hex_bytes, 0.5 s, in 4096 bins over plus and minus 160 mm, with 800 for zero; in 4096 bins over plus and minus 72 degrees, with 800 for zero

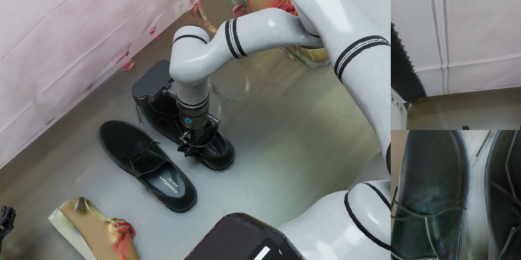R 3 964 246, 3 97 -24, 64 16 75, 3. L -373 841 77, -36 81 47, 79 -1 62, 66. Camera 1024, 0 96 29, 100 0 0

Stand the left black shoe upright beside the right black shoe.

8018037FC8037FF8059BC800800800800800800000
